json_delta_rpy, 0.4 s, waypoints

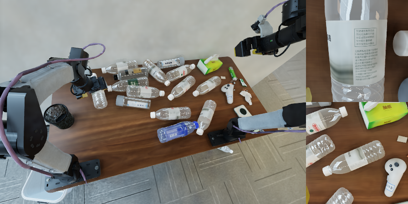R 276 -408 322, 48 1 -88, 0 -100 -1, 94. L 337 253 85, 21 -18 -96, 13 -97 22, 84. Camera -69 145 687, 43 -23 -87, -24 -96 13

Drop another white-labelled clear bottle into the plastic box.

{"right": {"position": {"x": 0.0, "y": 0.1, "z": 0.1}}, "left": {"position": {"x": -1.6, "y": -9.0, "z": -48.5}, "rotation": {"roll": 0.2, "pitch": 1.6, "yaw": -0.2}}}
